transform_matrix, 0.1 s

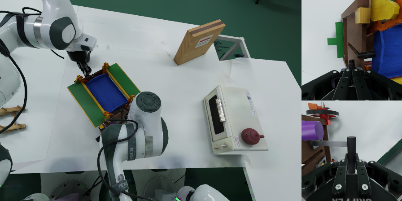R 325 -48 162, 1 2 -100, -79 -62 -2, 18. L 586 189 200, -19 -14 -97, -76 -60 24, 0. Camera 150 11 868, 43 -18 -89, -2 -98 19
right matrix: 0.616 -0.788 0.007 0.325 -0.788 -0.616 0.024 -0.048 -0.015 -0.020 -1.000 0.162; gripper: 0.018
left matrix: 0.616 -0.765 -0.190 0.586 -0.788 -0.599 -0.144 0.189 -0.003 0.238 -0.971 0.200; gripper: 0.000

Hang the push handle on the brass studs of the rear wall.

right matrix: 0.619 -0.785 0.007 0.321 -0.785 -0.619 0.013 -0.052 -0.006 -0.013 -1.000 0.158; gripper: 0.000
left matrix: 0.616 -0.764 -0.191 0.586 -0.788 -0.598 -0.148 0.189 -0.001 0.241 -0.971 0.200
